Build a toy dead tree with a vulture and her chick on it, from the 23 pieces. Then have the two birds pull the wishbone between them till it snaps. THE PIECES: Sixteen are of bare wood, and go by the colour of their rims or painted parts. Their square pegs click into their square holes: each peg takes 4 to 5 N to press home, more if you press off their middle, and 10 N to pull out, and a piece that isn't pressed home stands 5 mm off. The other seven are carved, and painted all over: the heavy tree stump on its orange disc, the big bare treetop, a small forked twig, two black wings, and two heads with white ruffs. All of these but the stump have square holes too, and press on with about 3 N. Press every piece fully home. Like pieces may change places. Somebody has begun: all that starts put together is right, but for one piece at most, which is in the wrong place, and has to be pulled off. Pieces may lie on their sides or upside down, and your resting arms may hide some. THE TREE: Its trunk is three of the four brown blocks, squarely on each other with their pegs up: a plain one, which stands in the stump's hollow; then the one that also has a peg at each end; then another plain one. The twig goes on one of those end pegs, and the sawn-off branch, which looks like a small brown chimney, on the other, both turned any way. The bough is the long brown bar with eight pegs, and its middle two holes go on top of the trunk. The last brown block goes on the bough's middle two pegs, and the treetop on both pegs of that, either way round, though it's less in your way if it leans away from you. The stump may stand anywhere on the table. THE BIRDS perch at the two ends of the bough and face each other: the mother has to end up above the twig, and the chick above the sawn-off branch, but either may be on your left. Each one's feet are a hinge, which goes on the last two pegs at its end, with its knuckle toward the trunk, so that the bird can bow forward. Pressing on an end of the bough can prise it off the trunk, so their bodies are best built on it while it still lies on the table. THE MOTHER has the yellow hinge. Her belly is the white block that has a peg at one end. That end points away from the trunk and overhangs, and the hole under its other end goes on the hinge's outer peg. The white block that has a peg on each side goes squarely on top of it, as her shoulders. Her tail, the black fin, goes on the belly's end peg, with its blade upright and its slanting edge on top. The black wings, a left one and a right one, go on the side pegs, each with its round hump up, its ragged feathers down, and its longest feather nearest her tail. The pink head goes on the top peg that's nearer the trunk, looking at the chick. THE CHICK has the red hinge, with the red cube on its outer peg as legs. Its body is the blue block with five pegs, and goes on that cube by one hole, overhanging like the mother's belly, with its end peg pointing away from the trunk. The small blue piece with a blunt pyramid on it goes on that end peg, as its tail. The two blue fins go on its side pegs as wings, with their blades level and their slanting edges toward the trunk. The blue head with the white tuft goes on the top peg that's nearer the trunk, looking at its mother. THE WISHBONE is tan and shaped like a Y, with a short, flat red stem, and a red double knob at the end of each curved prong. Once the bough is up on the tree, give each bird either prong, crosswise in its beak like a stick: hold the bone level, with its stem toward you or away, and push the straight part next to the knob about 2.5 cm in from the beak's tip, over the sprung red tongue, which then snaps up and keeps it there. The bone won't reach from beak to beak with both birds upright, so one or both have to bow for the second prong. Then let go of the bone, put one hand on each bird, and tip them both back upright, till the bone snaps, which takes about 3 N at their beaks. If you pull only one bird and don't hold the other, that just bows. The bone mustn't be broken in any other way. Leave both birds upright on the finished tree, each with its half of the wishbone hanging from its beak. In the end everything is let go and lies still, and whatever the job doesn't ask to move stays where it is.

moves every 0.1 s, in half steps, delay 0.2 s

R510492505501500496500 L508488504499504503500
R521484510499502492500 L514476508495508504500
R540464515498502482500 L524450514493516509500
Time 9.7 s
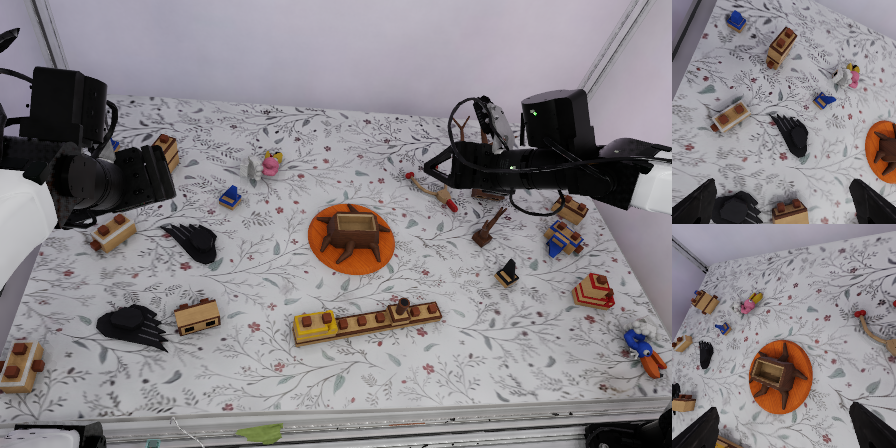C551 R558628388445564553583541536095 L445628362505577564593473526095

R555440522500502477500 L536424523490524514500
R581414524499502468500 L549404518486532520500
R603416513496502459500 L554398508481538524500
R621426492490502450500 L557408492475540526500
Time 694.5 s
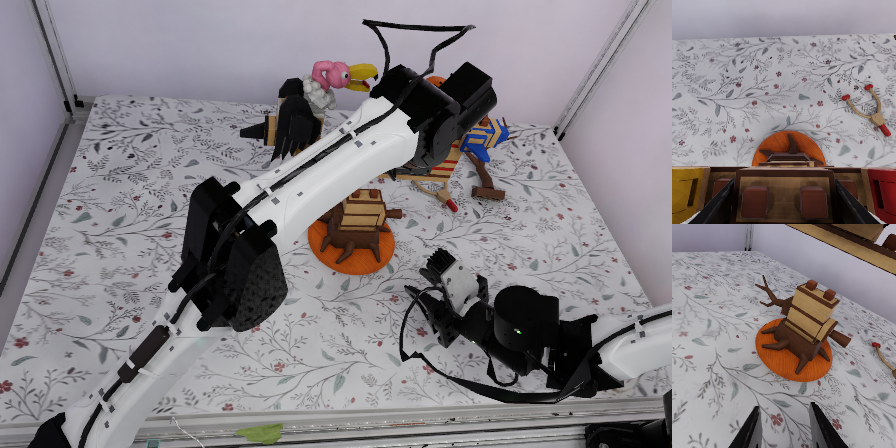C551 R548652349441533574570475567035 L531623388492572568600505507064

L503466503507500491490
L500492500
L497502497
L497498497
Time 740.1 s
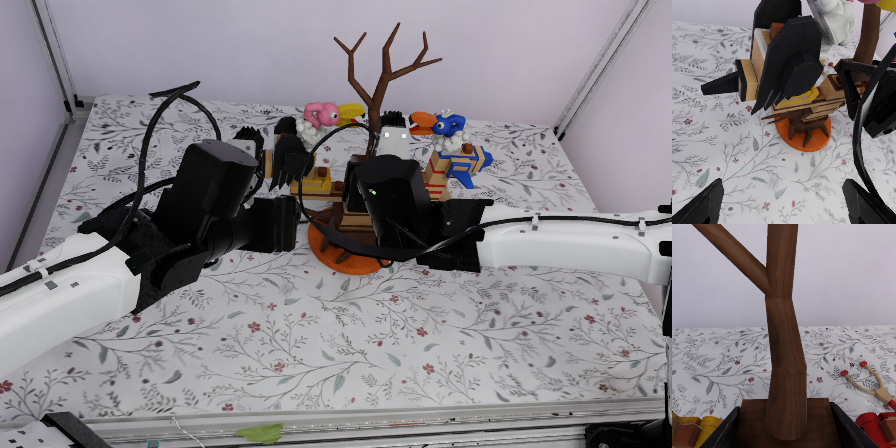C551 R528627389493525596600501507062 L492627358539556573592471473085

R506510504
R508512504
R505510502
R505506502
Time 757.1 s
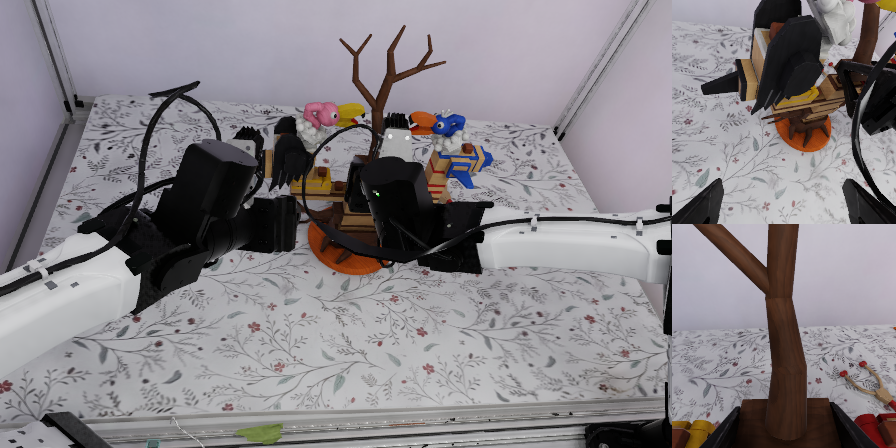C551 R530628390493524597600502507062 L492627358539556573592471473085

R497508499
R497508499
R497508499
R497508499
R497508499
R497508499
R497508499
R497508499
R497498497
R495488493499496498490
R498478494
R499470496
R499468496
R501466496
R498470494
R497474492
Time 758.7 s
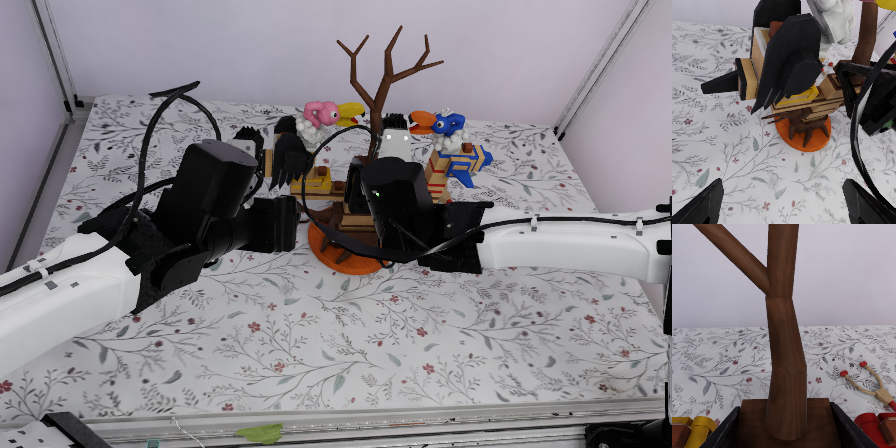C551 R529629390492525597600501508062 L492627358539556573592471473085

R497476491
R497478491
R495480491
R495480491
R495480491
R495480491
R495480491
R497480492
R497476497
R497476499
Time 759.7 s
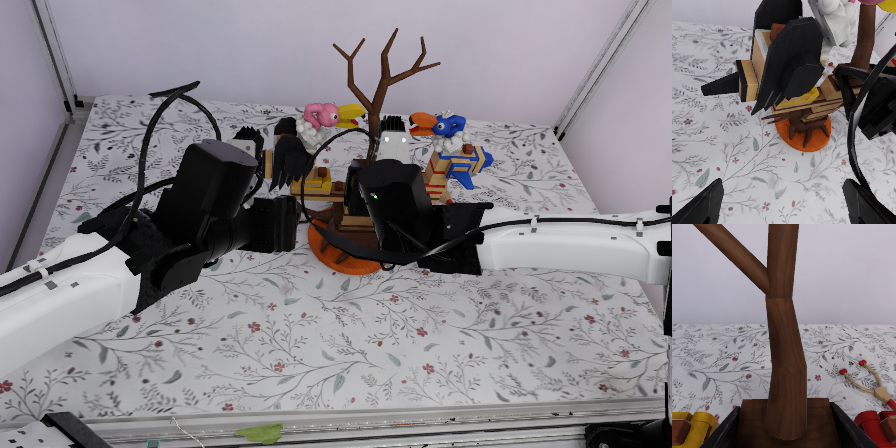C551 R529629389492526596600499508062 L492627358539556573592471473085

R500476500502502506490
R500476500504502505490
R500476500505502507490
R501478502505502507490
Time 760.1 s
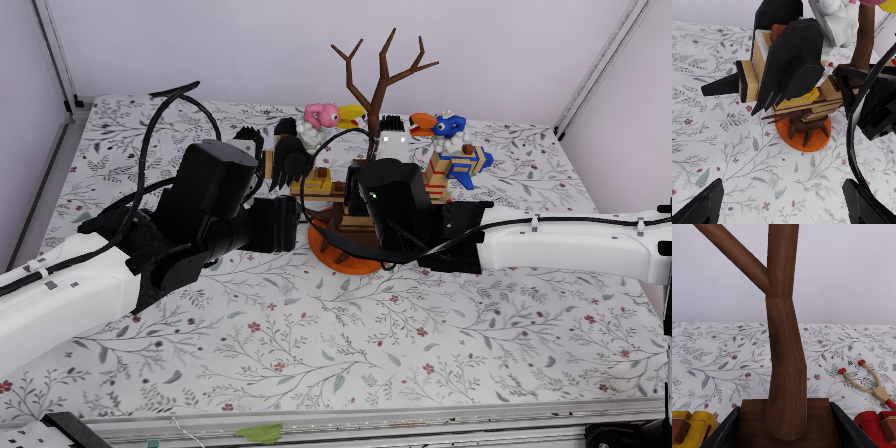C551 R529629389492527596600498509062 L492627358539556573592471473085

R501478502505502507490
R501478502505502507490
R501478502505502507490
R501480502505502507490
R503488501
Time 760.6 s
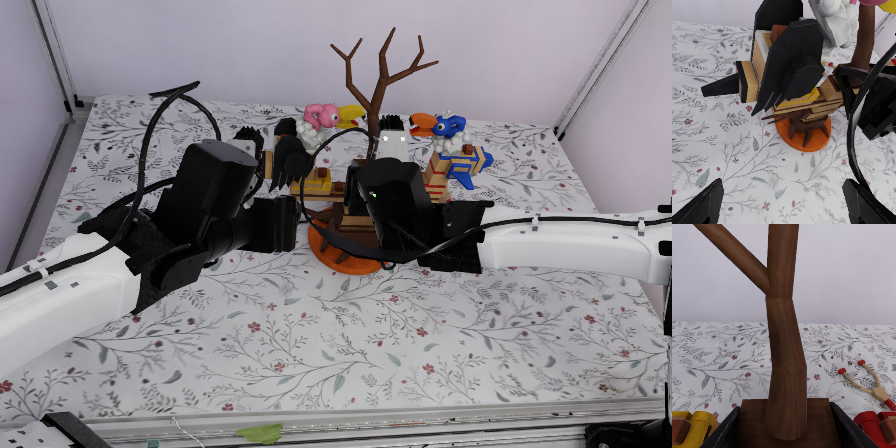C551 R529629389492527596600498508062 L492627358539556573592471473085

hold
R503514501
R504518501498502494490
R503518501496500495490
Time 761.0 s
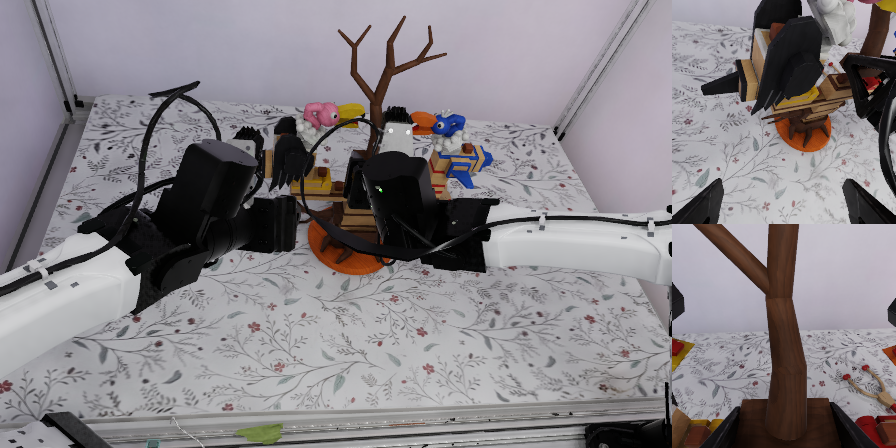C551 R528624388491523597600503509062 L492627358539556573592471473085

R503518501496500495490
R503518501496500495490
R503518501496500495490
R503518501496500495490
